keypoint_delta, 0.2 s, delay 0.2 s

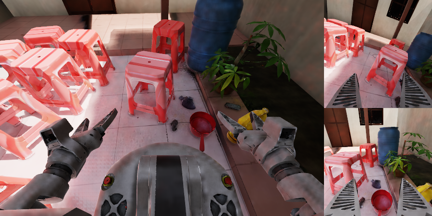R 292 413 309, 0 33 94, 100 2 -1, 119. L -241 422 305, 0 36 93, 94 -33 13, 119. Base. Head 0 50. Camera 881, 0 77 64, 100 0 0

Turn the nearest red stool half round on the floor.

R500500500 L500500500496502500504499501 B518509501
